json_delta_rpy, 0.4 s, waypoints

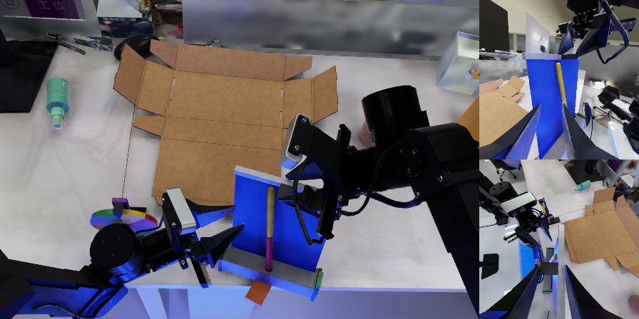R 301 -101 277, 12 67 -74, 97 -23 -5, 38. L 284 -23 187, 45 -89 12, -89 -42 16, 33. Camera -4 -1 857, 51 -3 -86, 6 -100 7

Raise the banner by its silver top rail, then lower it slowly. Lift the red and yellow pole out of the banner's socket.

{"right": {"position": {"x": 3.1, "y": -6.6, "z": 8.7}, "rotation": {"roll": -2.0, "pitch": -0.5, "yaw": -1.0}, "grip": 0.00}, "left": {"position": {"x": -3.2, "y": -3.7, "z": -3.5}, "rotation": {"roll": 1.3, "pitch": -2.8, "yaw": -1.1}, "grip": 0.39}}
